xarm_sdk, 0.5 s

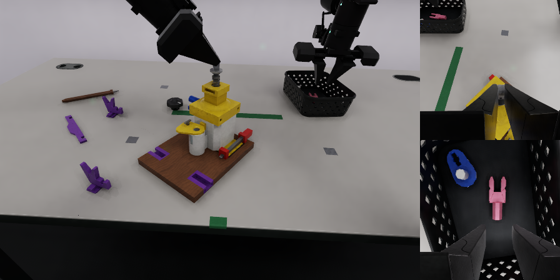R 480 -289 72, 13 0 -99, -8 -100 -1, 28. L 274 6 184, 10 -71 -69, -99 -13 -1, 10. Camera -110 -2 301, 80 2 -60, 4 -100 2
right.set_servo_cartesian([479.9, -288.9, 71.8, -179.6, -7.5, -4.7])
right.set_gripper_position(302)
left.set_servo_cartesian([274.1, 5.6, 184.0, -179.3, -46.1, -83.2])
left.set_gripper_position(104)

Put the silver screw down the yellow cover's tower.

right.set_servo_cartesian([479.8, -288.9, 71.7, -179.6, -7.5, -4.7])
right.set_gripper_position(292)
left.set_servo_cartesian([275.4, 5.2, 175.7, -179.5, -45.7, -96.3])
left.set_gripper_position(0)
